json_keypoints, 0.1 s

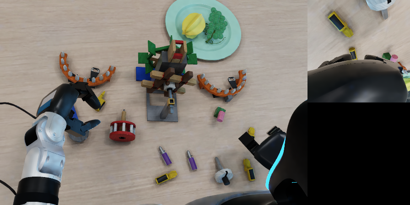R 203 -188 58, 41 -2 -91, 44 88 17, 24, tips -34 69 133, -34 98 125, -59 42 53. L 256 207 113, -2 -86 -52, 100 -1 -3, 25, tips 25 67 118, 25 100 120, 54 44 49. Camera 6 210 728, 41 -20 -89, -6 -98 19
{"right": {"points": [153.9, -185.6, 167.3, 193.1, -207.5, 53.9, 212.2, -169.1, 61.5], "thumb": [-33.6, 69.3, 132.6], "index": [-34.2, 98.5, 125.1], "middle": [-59.2, 42.2, 53.2]}, "left": {"points": [258.5, 309.6, 175.2, 278.1, 206.6, 112.5, 233.0, 207.0, 114.1], "thumb": [25.0, 67.0, 118.2], "index": [25.3, 99.8, 120.3], "middle": [54.4, 44.3, 48.7]}}

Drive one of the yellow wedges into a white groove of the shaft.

{"right": {"points": [140.3, -182.1, 154.9, 187.5, -213.1, 46.9, 204.0, -174.7, 51.3], "index": [-34.0, 98.0, 125.0]}, "left": {"points": [258.7, 309.5, 175.2, 281.2, 206.6, 112.2, 229.9, 207.1, 114.0], "thumb": [24.9, 67.2, 118.2], "index": [25.0, 98.9, 120.1]}}
